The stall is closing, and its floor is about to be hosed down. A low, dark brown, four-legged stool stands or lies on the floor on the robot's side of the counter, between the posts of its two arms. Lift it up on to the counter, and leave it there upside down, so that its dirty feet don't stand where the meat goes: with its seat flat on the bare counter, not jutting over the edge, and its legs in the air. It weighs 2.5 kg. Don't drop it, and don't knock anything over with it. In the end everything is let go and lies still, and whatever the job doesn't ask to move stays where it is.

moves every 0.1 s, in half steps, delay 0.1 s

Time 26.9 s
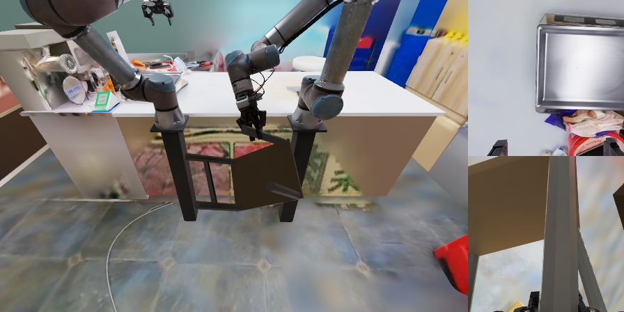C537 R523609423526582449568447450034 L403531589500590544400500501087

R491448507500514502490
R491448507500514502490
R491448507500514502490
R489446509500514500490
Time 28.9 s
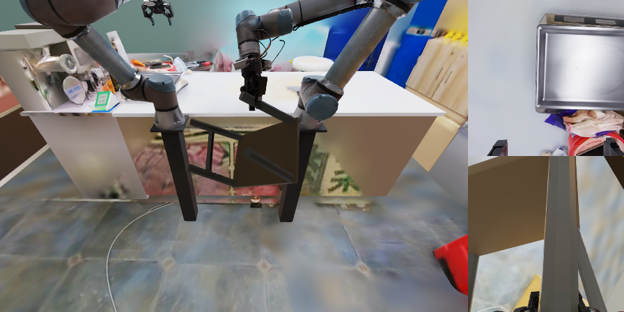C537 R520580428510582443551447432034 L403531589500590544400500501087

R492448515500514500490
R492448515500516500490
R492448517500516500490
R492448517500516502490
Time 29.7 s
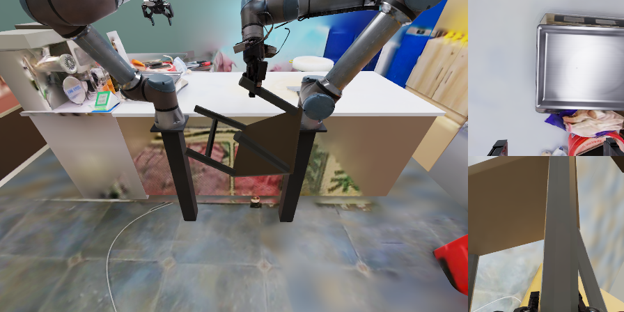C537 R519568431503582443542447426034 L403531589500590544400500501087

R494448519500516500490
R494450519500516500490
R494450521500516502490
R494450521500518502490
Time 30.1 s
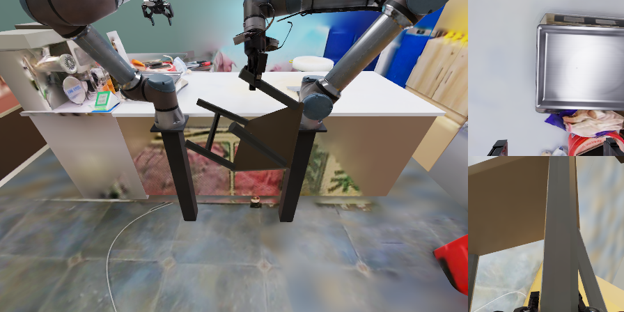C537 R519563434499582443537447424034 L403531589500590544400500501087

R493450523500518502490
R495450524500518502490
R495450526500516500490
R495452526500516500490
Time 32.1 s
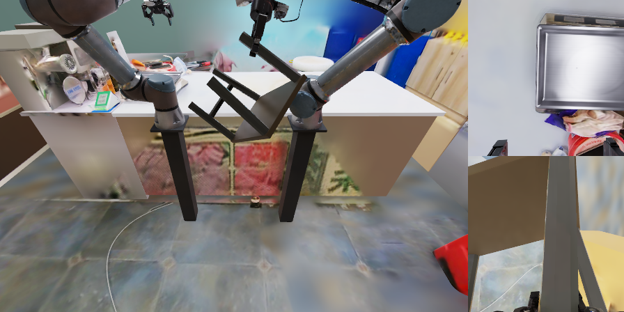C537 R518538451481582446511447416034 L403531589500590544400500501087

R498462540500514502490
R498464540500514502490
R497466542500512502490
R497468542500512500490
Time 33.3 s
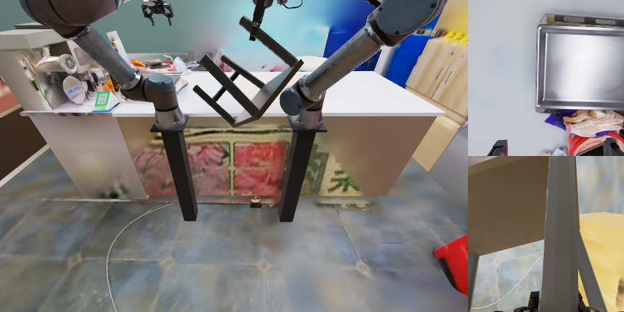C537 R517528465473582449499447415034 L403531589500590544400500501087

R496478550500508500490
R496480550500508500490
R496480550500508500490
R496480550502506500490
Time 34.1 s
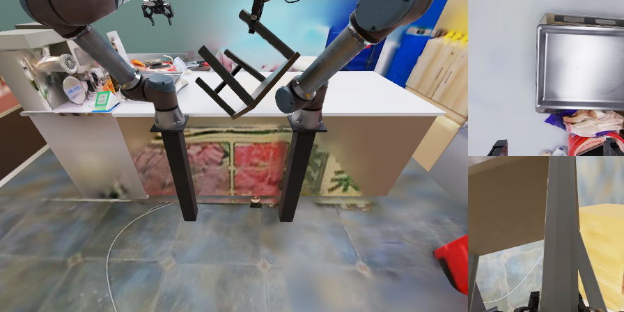C537 R517524476470582451494447415034 L403531589500590544400500501087

R496486550
R496486552
R496486552500504500490
R496486552
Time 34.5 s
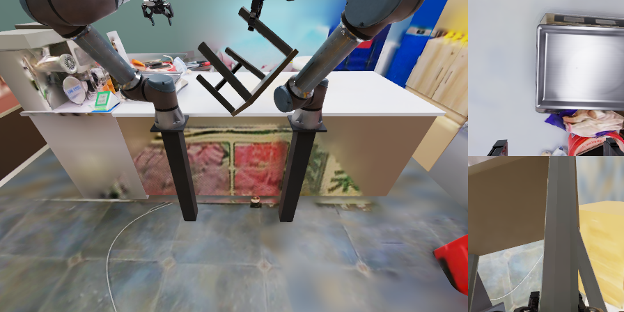C537 R516522482470582451492447416034 L403531589500590544400500501087

R496488552
R496488550
R496490552
R496490552
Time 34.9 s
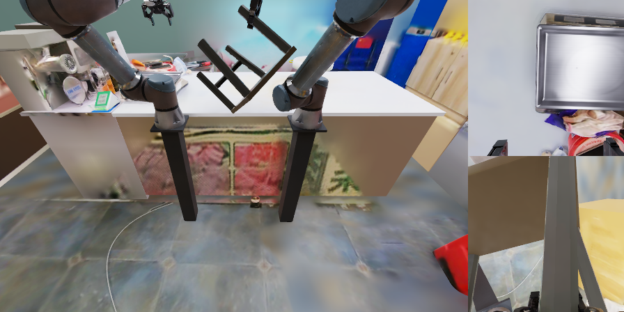C537 R516521488469582451491447416034 L403531589500590544400500501087

R494492552
R494492552
R494492552
R496492552
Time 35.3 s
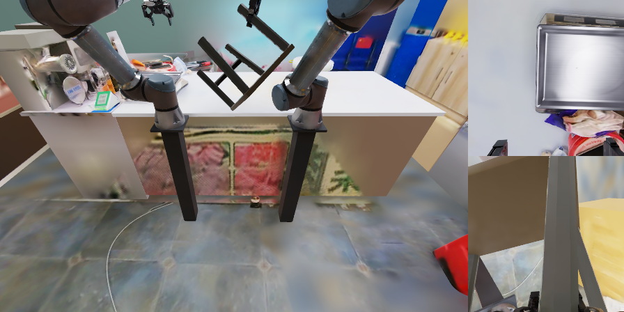C537 R515520495469582452491447416034 L403531589500590544400500501087

R496492552
R496492552
R494492552
R494494552
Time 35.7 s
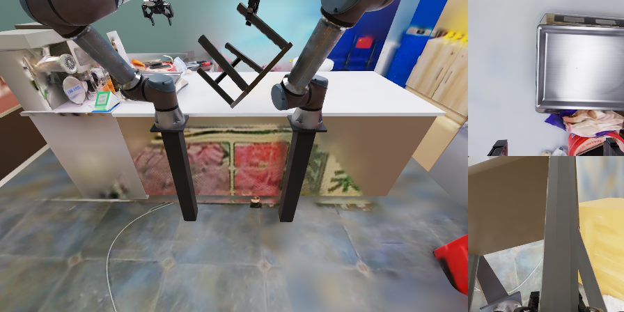C537 R515520501469582452491447416034 L403531589500590544400500501087

R494494552
R494496552502498500490
R494496552
R494496554
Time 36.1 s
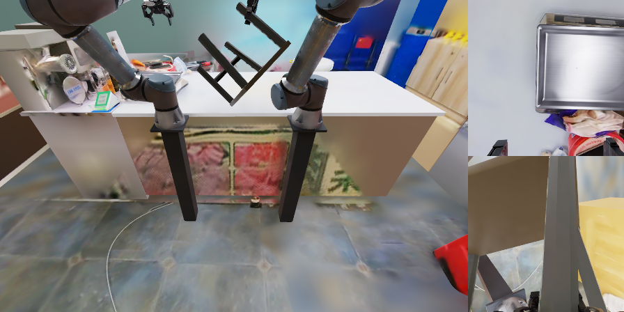C537 R514519506469582451491447416034 L403531589500590544400500501087

R494494552
R494496552500498500490
R494496552500496500490
R492496553
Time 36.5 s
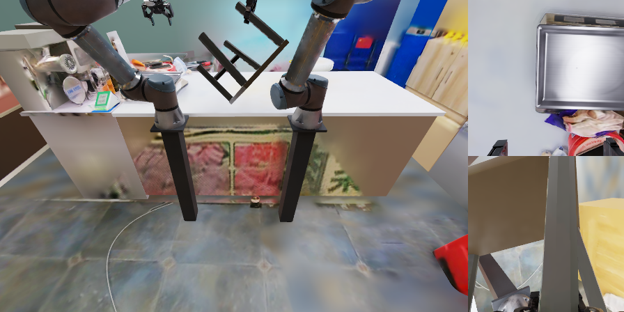C537 R513519512469582451492447416034 L403531589500590544400500501087

R492496553
R492498553502496500490
R492498553
R494498554502496500490
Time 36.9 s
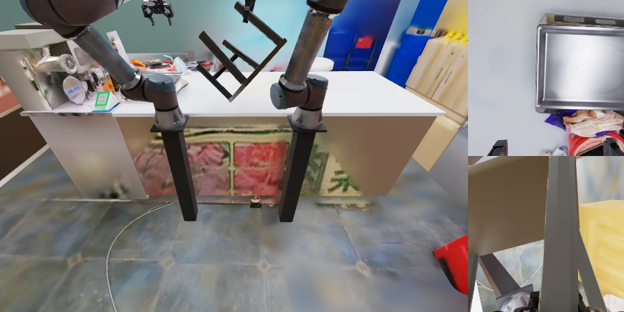C537 R512519518470582451494447416034 L403531589500590544400500501087

R494498552
R494498552500494500490
R492498551
R492498551500494500490
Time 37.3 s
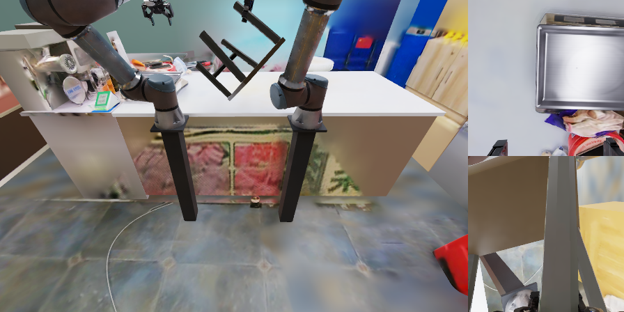C537 R511519523471582450495447415034 L403531589500590544400500501087

R492498551500494500490
R492498551500494500490
R492498551500494500490
R492500551502494500490
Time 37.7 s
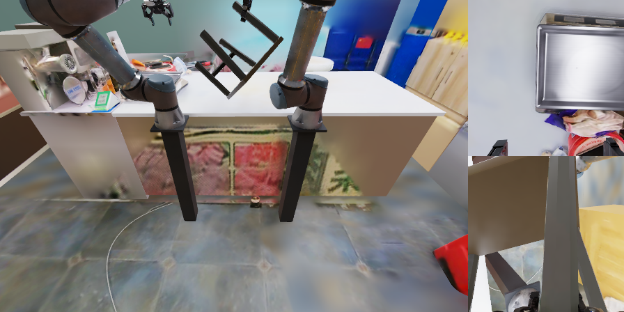C537 R510519529472582449498447415034 L403531589500590544400500501087

R492500551502494500490
R492500551502494500490
R490500553502494500490
R490500553500492500490
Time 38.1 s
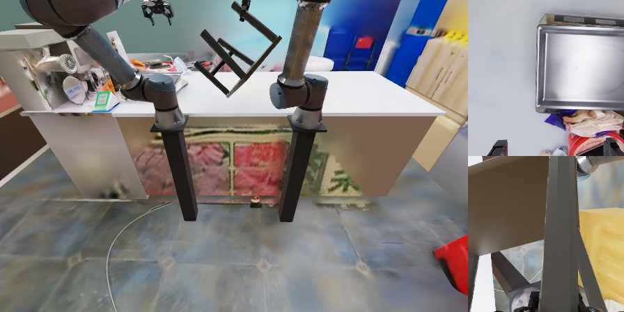C537 R509519535473582449500447415034 L403531589500590544400500501087

R490500553500492500490
R490500551500492500490
R492500551500492500490
R492500551500494500490
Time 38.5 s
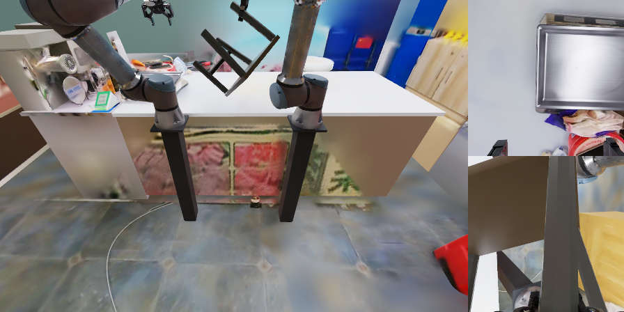C537 R508519541475582448503447415034 L403531589500590544400500501087

R492500551500494498490
R492500551500494498490
R490500549500492498490
R490500549500492500490
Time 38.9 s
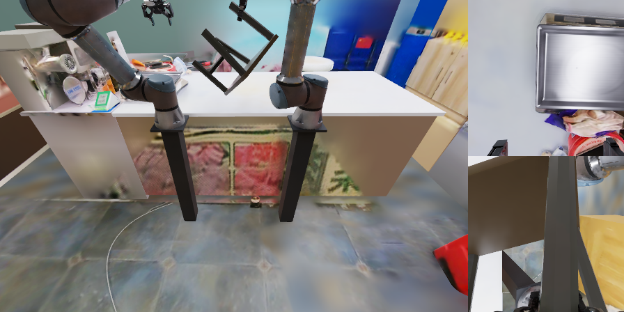C537 R507520547476582447505447415034 L403531589500590544400500501087

R490500549500490500490
R489500549500490500490
R490500549502492500490
R489500549502492500490
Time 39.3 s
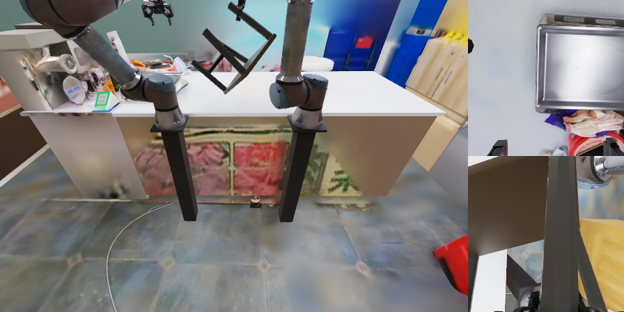C537 R506520553478582446508447416034 L403531589500590544400500501087

R490500549502492500490
R489500549500492500490
R489502549500490500490
R489502549500490500490
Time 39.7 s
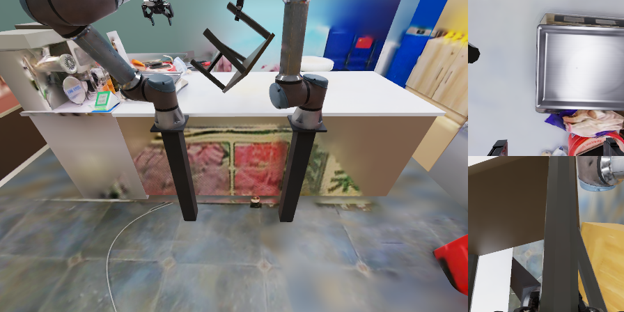C537 R504520559480582446511447416034 L403531589500590544400500501087

R489502549500490500490
R489500549500490500490
R490500549500490498490
R490500549500490498490
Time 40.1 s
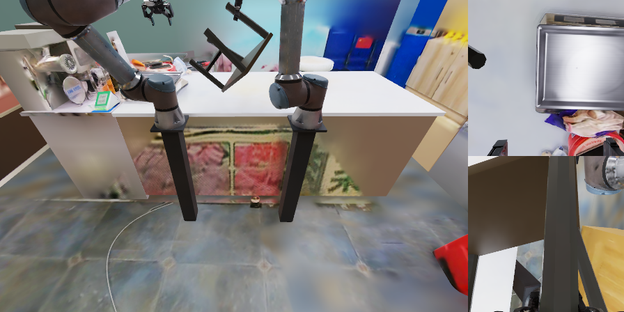C537 R503521565482582445514447416034 L403531589500590544400500501087

R490500549500490498490
R489502549500490500490
R489502549500490500490
R489502549500490500490
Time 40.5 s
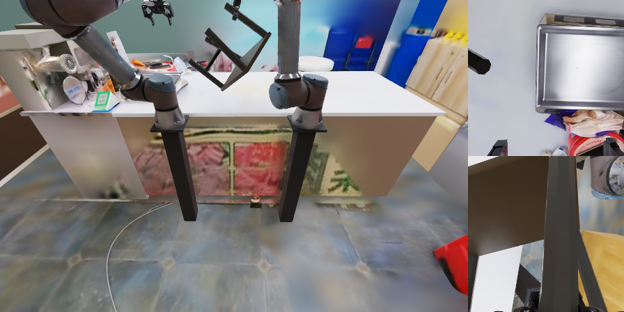C537 R501521570485582444518447417034 L403531589500590544400500501087

R489500549500490500490
R489500549500490500490
R489500549502490500490
R489500549502490500490
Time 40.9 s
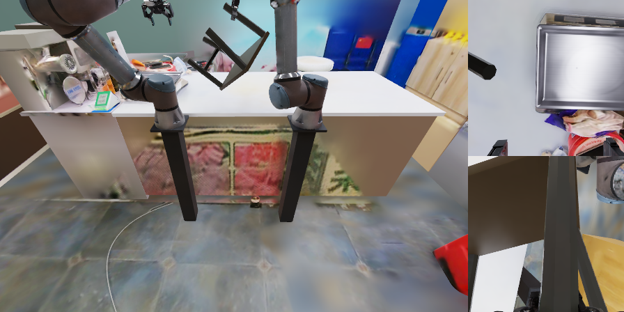C537 R500521576487582444521447418034 L403531589500590544400500501087

R489502547502490500490
R489510541500490500490
R490516535500492498490
R493522529500492498490
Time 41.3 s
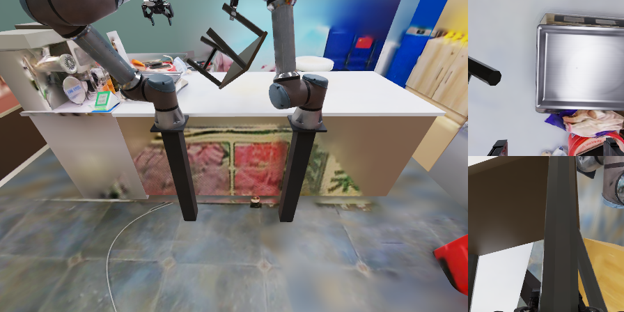C537 R498522582489582444524447419034 L403531589500590544400500501087

R493524525500494498490
R496524522
R496522522500496500490
R496520520
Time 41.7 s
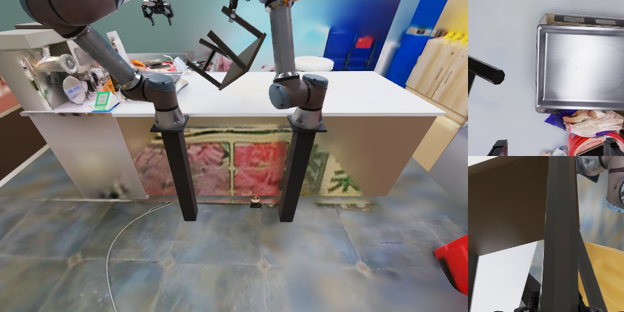C537 R497524585491582443526447419034 L403531589500590544400500501087

R496518518500496500490
R498518516
R498516514
R499514512502496500490
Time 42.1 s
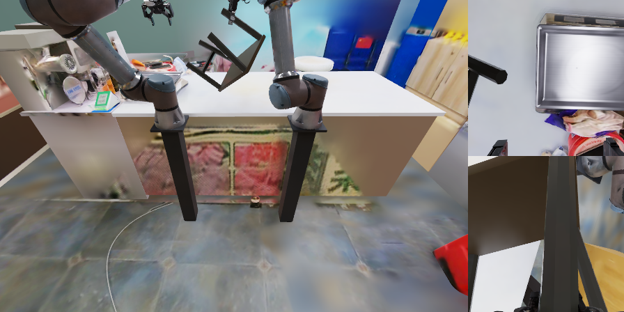C537 R497527587491582443527447420034 L403531589500590544400500501087

R499512512
R499512510
R499510508
R499510506
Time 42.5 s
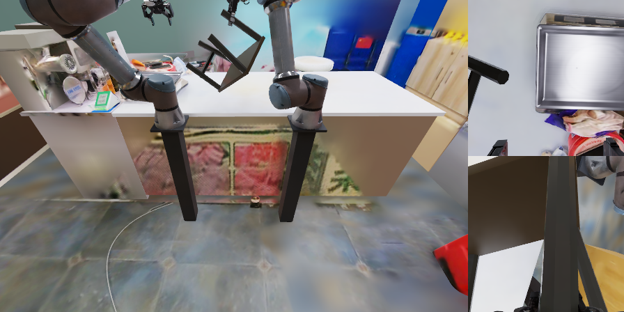C537 R496528588492582443528447420034 L403531589500590544400500501087

R500510504
R502510502
R502510502
R502508500
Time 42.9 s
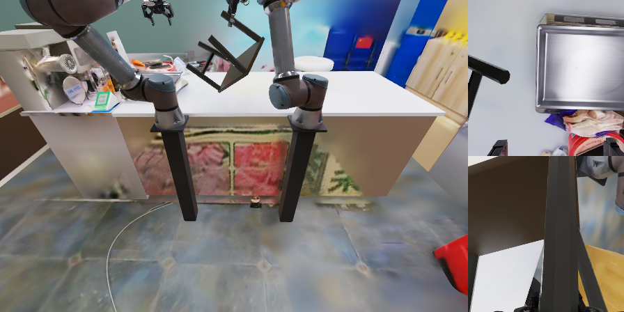C537 R496530588492582443529447420034 L403531589500590544400500501087

R502506500
R502504500
R502504500
R502504500
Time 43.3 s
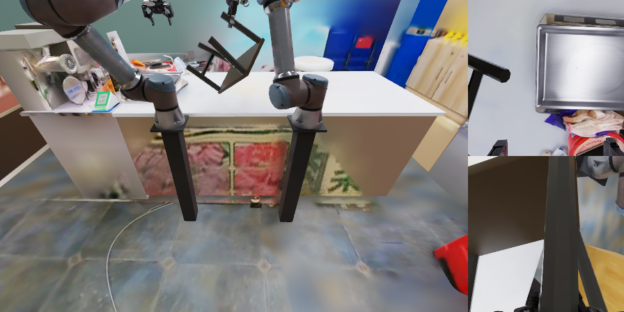C537 R496531589492582443529447420034 L403531589500590544400500501087

hold
R502502498
R502502498
R502502498
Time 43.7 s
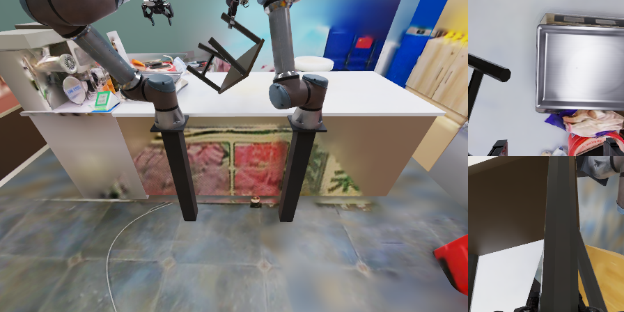C537 R496532589492582443529447420034 L403531589500590544400500501087

R502502500
R502502500
hold
hold
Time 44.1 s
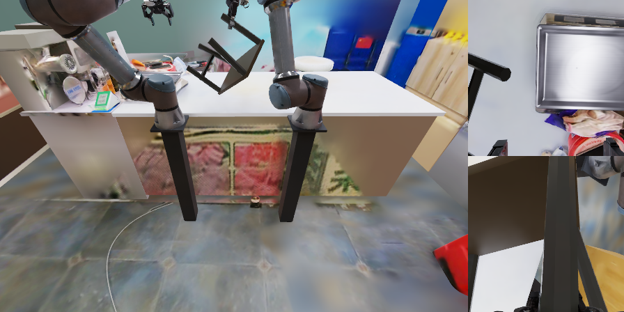C537 R496533589492582443529447420034 L403531589500590544400500501087

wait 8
R512504501500500504490
R522508502499500506490
R534510504499500510490
R540514502499500512490
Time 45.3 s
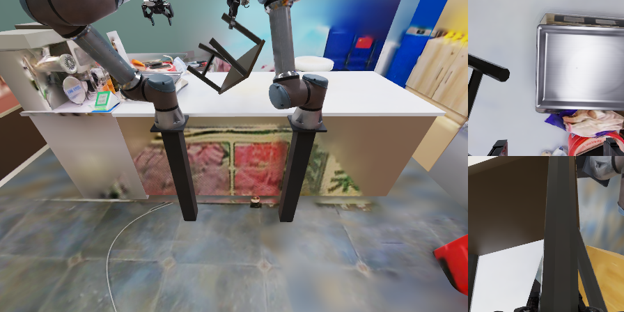C537 R498533589492582443529448420034 L403531589500590544400500501087

R542514503498500514490
R544516503498500514490
R544516503498500514490
R538514504499500512490
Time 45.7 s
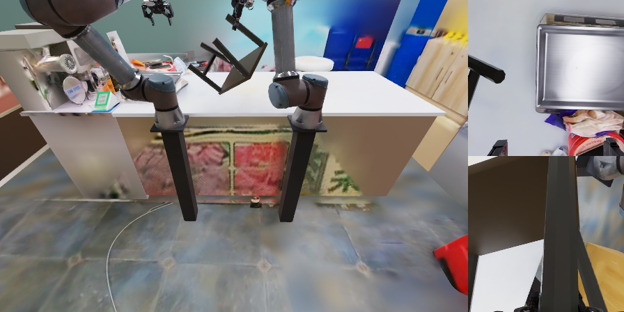C537 R503534589487581443532449420034 L403531589500590544400500501087

R538514504499500512490
R540514504499500512490
R542516505498500514490
R500500500500500500490
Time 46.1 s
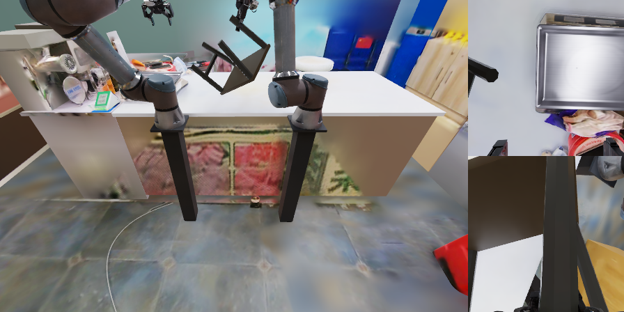C537 R507535589484580443534450420034 L403531589500590544400500501087

R500500500
R492498499
R482494498
R476494499
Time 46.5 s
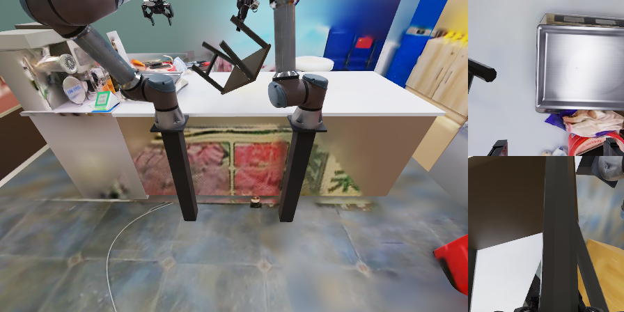C537 R508535589483580443535451420034 L403531589500590544400500501087

R468492498
R464490498
R460490498
R460488498
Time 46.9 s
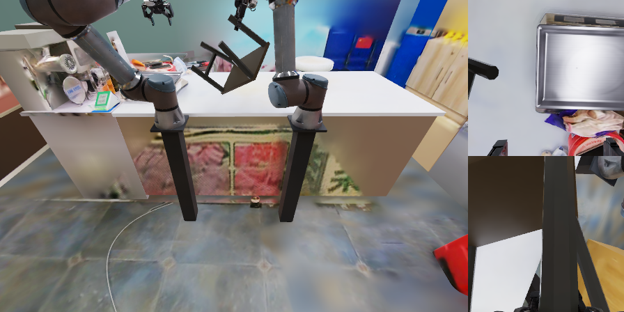C537 R504534589484581443534450420034 L403531589500590544400500501087

R460488498
R460488498
R460488498
R458488497
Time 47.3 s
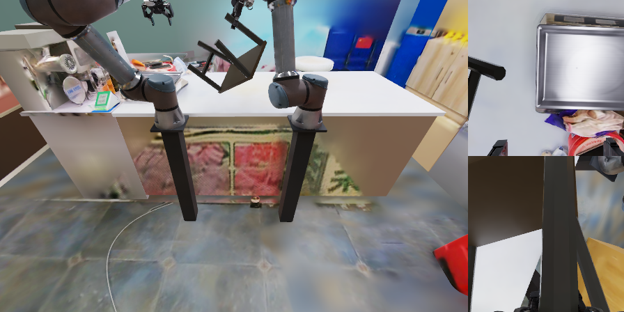C537 R500532589484581443534450420034 L403531589500590544400500501087

R458488497
R468492498
R478496500
R486500498
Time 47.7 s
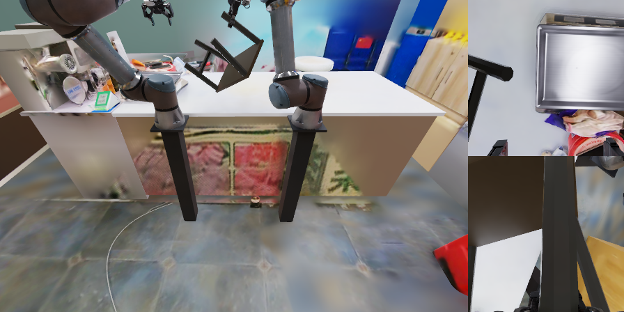C537 R495531588484581443534450420034 L403531589500590544400500501087

R492502499
R496502500
hold
hold
